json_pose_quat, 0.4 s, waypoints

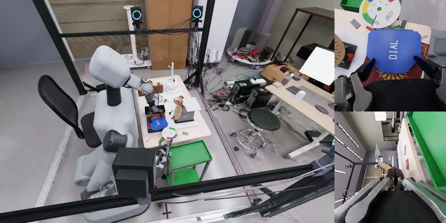R 328 10 53, 74 68 -1, -2 0 -100, 3. L 249 227 65, 14 -43 -89, -95 -30 -1, 100. Camera 126 -650 1070, 17 68 -71, 97 -23 1
{"right": {"position": [0.328, 0.010, 0.053], "rotation": [0.644, -0.651, 0.290, -0.278], "gripper": 0.003}, "left": {"position": [0.249, 0.227, 0.065], "rotation": [0.134, 0.785, -0.575, 0.189], "gripper": 0.100}}

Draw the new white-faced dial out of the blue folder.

{"right": {"position": [0.335, 0.005, 0.057], "rotation": [0.646, -0.645, 0.292, -0.286], "gripper": 0.000}, "left": {"position": [0.261, 0.212, 0.098], "rotation": [0.157, 0.786, -0.556, 0.218], "gripper": 0.069}}
